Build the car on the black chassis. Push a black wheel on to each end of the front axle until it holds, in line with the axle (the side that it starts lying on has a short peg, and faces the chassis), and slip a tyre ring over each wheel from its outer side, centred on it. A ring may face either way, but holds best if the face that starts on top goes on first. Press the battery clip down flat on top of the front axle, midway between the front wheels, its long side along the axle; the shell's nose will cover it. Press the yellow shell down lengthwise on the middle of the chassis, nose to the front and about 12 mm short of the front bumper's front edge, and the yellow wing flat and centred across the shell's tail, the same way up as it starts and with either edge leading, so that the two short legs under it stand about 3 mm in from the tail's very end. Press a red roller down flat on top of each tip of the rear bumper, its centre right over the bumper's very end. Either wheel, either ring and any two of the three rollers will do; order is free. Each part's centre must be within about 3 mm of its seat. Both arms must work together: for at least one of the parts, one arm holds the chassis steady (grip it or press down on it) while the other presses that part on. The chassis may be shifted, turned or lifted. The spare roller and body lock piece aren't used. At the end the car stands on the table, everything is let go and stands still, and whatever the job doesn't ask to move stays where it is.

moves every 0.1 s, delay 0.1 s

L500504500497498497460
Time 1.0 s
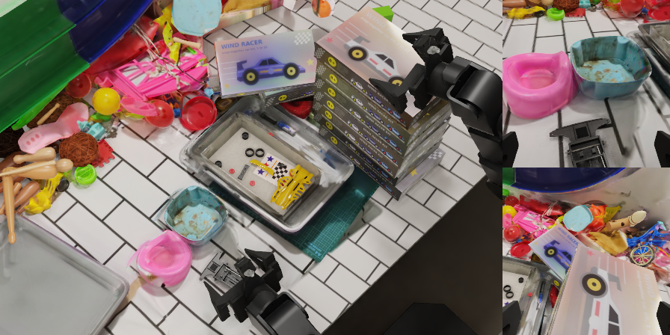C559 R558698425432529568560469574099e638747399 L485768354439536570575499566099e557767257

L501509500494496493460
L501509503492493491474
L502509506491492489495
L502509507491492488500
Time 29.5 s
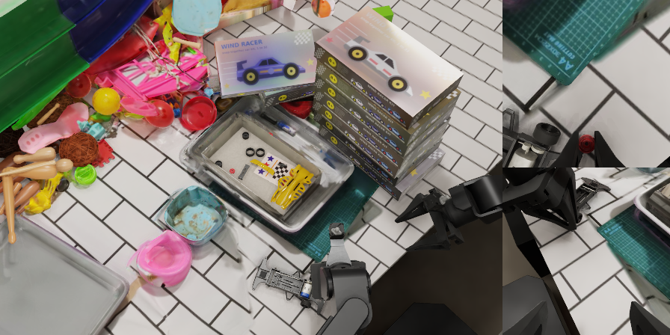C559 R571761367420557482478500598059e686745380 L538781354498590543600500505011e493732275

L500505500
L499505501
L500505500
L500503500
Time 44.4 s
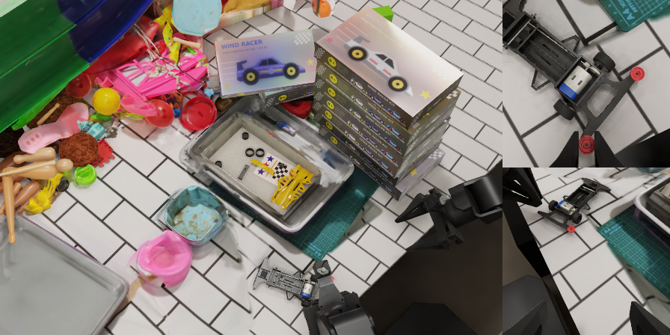C559 R571761367420557482478500598059e686745380 L531778337484586549595499531011e493730260

L498499496
L498499497
L498499497
L499499497
L500499498
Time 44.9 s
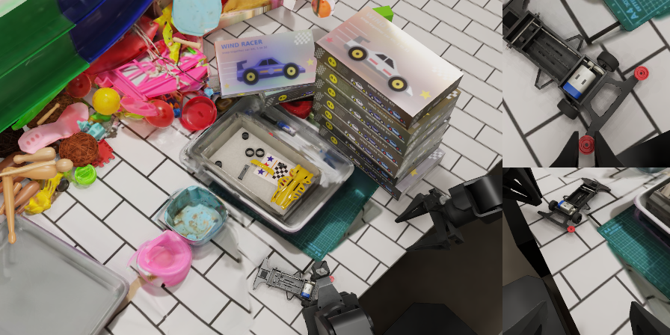C559 R571761367420557482478500598059e686745380 L530778337484586548595500532011e492729259

hold
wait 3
L502501500
L503504500
L503506500
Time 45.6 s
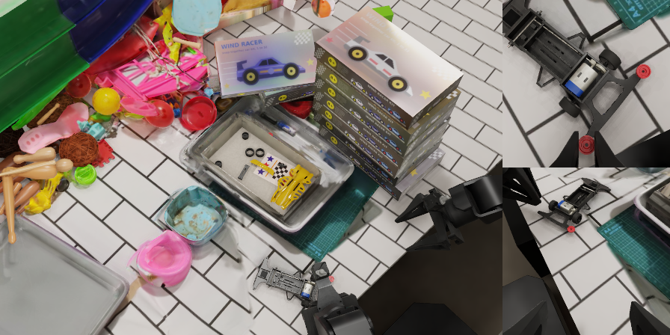C559 R571761367420557482478500598059e686745380 L531778336484586549595500532011e493729259

L502507500
L501508500
L500509501
L500507501
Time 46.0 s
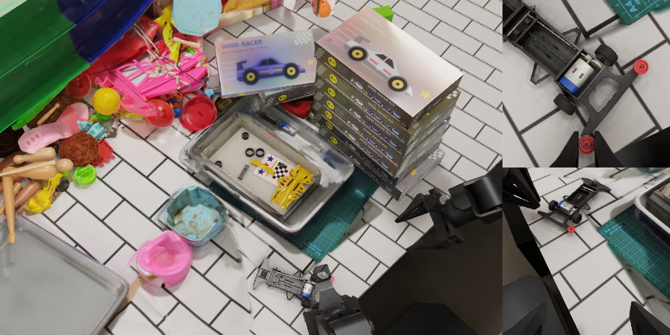C559 R571761367420557482478500598059e686745380 L531780336484586549595499532011e493730258

L499504502
L500503502
L500503502
L499503502
L499503501
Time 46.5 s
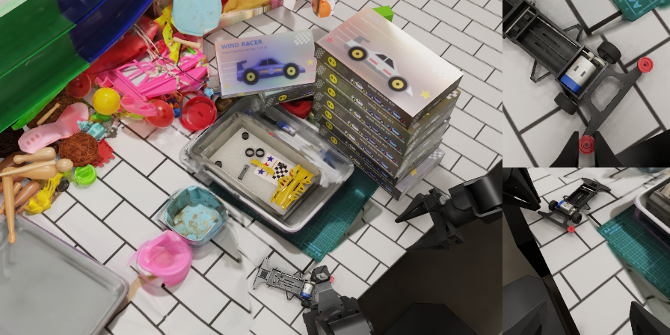C559 R571761367420557482478500598059e686745380 L531780336484586548595500532011e493730258

hold
hold
hold
hold
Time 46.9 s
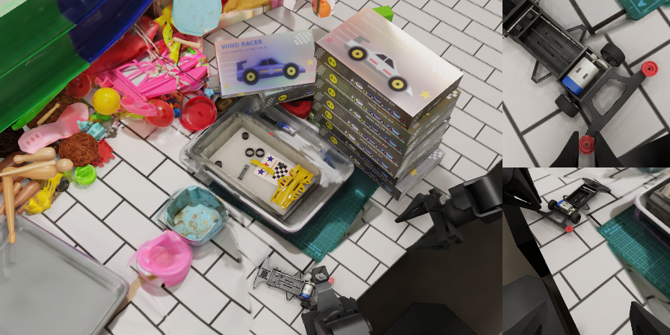C559 R571761367420557482478500598059e686745380 L530781336483586548595500532011e493730258

L502500501
hold
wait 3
L500501500
L500503500
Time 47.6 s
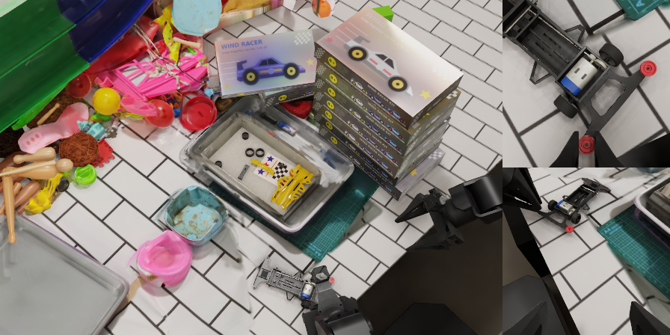C559 R571761367420557482478500598059e686745380 L531781336484586548595500532011e493731258

L500505500
L500505500
L500503500
hold
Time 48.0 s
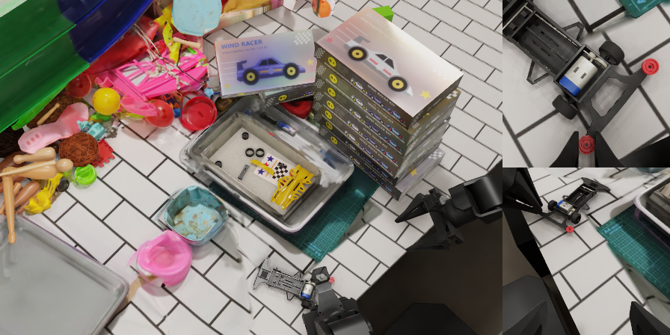C559 R571761367420557482478500598059e686745380 L531782336484586548595500532011e494731258

hold
hold
L499500500500500500515
L499500500500500500515
L499500500500500500513
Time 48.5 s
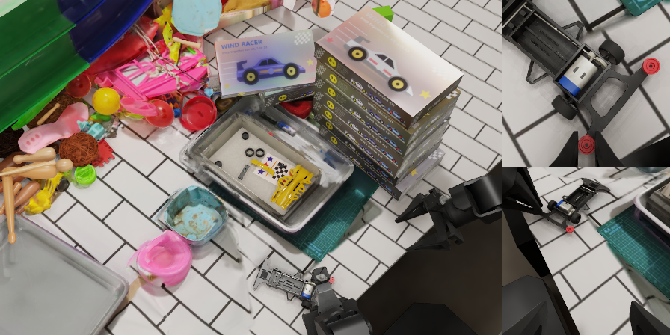C559 R571761367420557482478500598059e686745380 L531783336484586548595500532018e494731258

hold
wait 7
L500498500
L500496500
L500491501
